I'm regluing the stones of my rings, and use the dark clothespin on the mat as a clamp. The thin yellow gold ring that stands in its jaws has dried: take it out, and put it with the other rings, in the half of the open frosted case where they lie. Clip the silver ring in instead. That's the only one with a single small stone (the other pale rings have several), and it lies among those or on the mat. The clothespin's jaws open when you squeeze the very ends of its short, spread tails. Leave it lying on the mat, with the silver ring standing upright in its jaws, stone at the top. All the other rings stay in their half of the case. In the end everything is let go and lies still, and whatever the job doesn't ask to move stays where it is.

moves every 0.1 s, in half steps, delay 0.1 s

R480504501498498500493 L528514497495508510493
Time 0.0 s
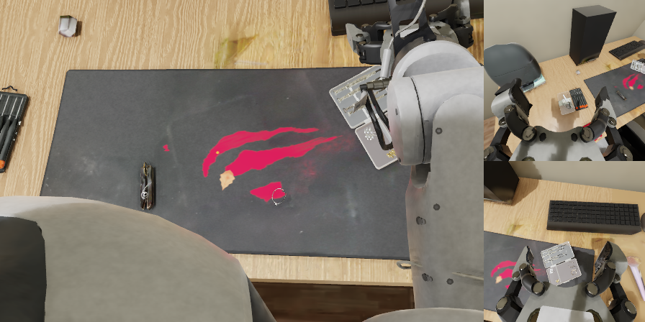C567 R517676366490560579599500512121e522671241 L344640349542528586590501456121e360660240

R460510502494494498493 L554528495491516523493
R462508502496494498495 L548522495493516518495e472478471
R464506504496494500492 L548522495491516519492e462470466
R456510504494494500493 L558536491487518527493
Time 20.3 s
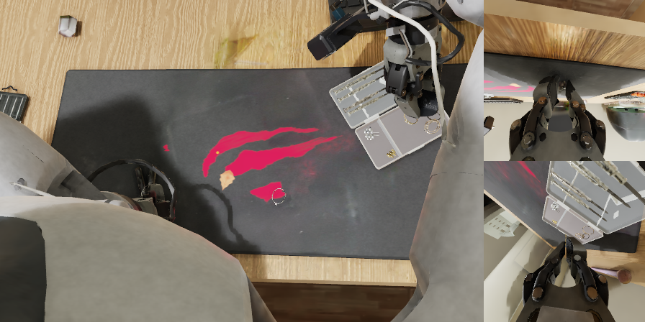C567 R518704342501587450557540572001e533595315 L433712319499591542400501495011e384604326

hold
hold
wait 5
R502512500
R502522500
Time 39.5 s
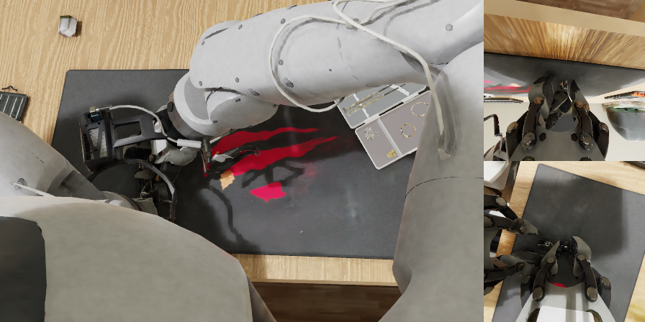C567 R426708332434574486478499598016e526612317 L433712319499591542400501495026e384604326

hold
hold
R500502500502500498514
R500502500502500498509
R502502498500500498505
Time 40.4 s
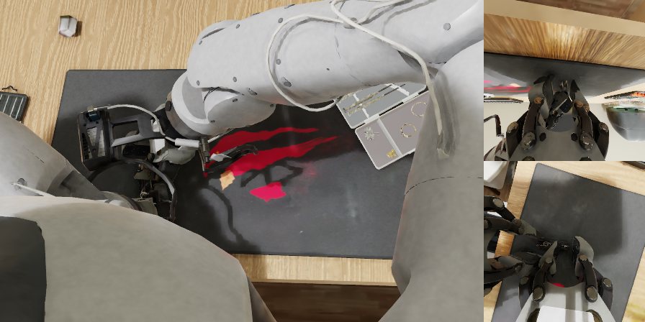C567 R425708332434574487479499598024e526612317 L433712319499591542400501495026e384604326

R506474500 L500468492
R503458520 L502450492
R498446538 L499442490
R492448546502502502505 L502462496e510456501
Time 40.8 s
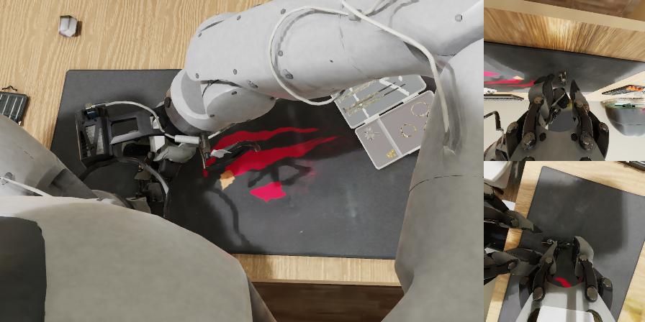C567 R427704332436575484477501597024e527609317 L433705317498591542400501494026e383600326

R494460544502502502505 L502486500e518468501
R494470536 L498498502
R494474528 L498500500
R493476524
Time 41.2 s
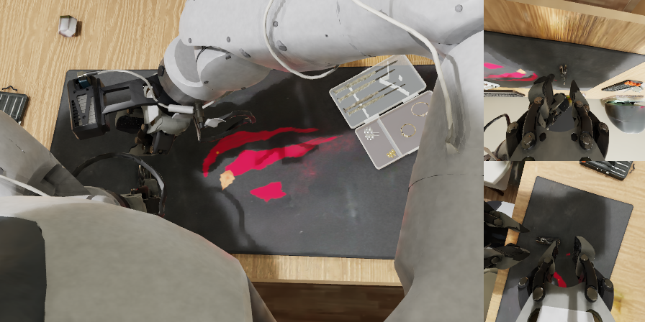C567 R426698338436575485478501597029e527606317 L433702317499591542400501495026e385595327

R493480522
R493482520 Le512488499
R493482518 Le514486499
R495480518
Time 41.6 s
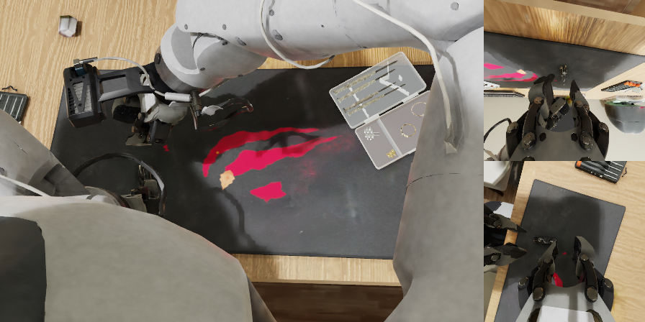C567 R426696340436575485478501597029e526605318 L433702317499591542400501495026e385594327

R495480520
R495486516
R495490512
R494492508
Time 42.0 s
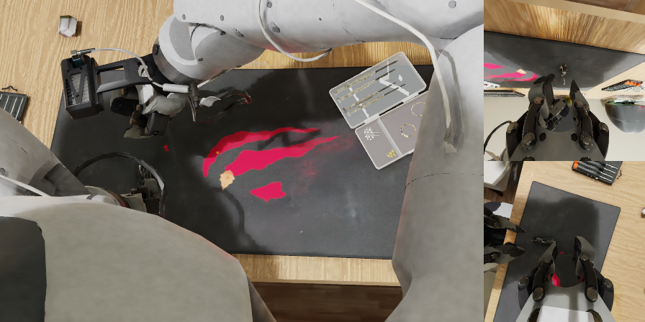C567 R426695342436575485478500597029e526604318 L433702317499591542400501495026e386593327

R496492508
R496490506
R496490506
R496494506
R498496504
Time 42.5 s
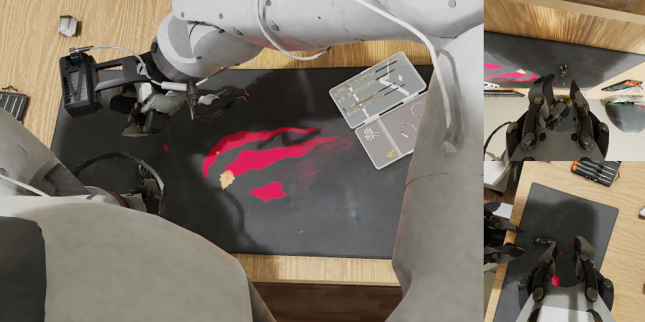C567 R425694342435575485478500597029e526604318 L433702317499591542400501495026e386593327

R498498504
hold
hold
hold
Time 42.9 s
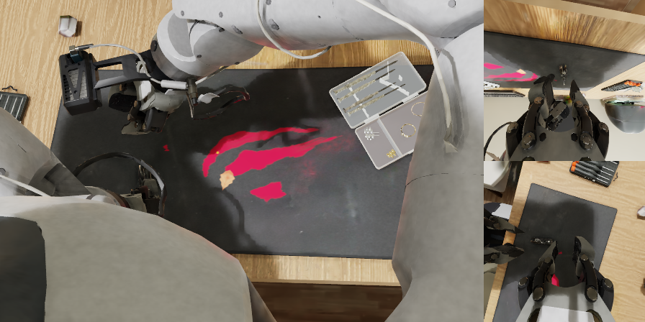C567 R425694343435575486478500598029e526604318 L433702317499591542400501495026e386593327

hold
hold
hold
hold
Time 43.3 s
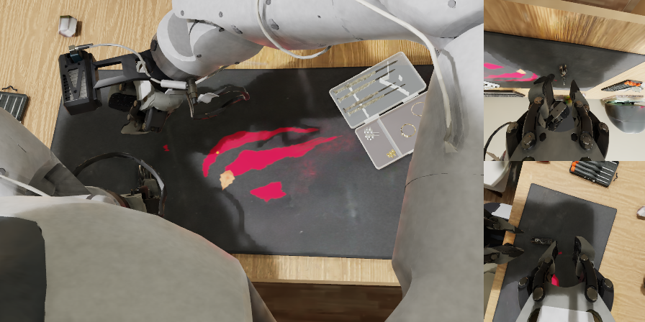C567 R425693343435575486478500598029e526604318 L433702317499591542400501495026e386593327

hold
hold
hold
hold
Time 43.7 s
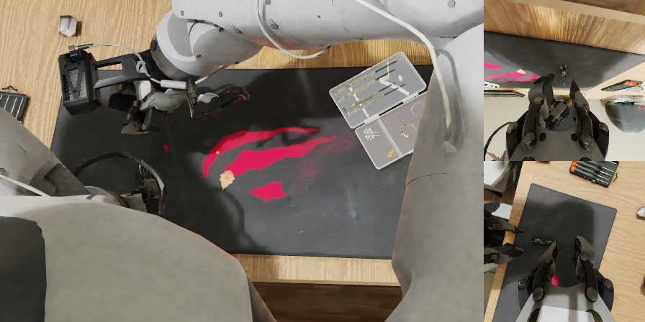C567 R425693343435575486478500598029e526604318 L433702317499591542400501495026e386593327

hold
hold
hold
hold
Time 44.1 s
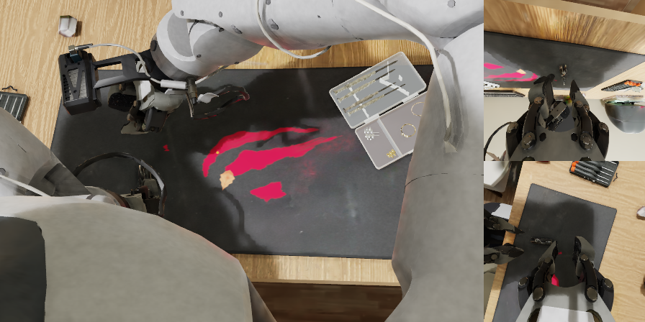C567 R425693343435575486478500598029e526604318 L433702317499591542400501495026e386593327

done
